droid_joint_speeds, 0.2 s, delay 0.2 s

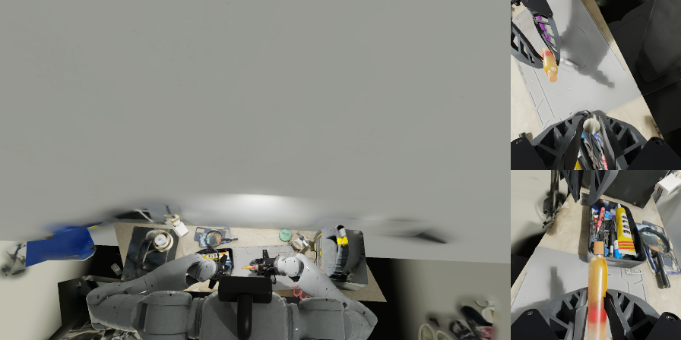R joints -88 -52 41 -89 -12 -10 35, 245 -9 89, 7 76 -64, 96 12 25, 17. L joints 80 -30 -26 -118 26 20 -42, 205 101 128, 9 -38 -92, -89 38 -24, 15. Camera -27 -20 1485, 50 1 -87, 4 -100 1

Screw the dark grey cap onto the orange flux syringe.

[-0.04, -0.26, -0.03, 0.30, -0.04, -0.32, -0.23, 1.00, 0.21, 0.27, -0.12, 0.10, -0.35, -0.50, 0.52, 1.00]
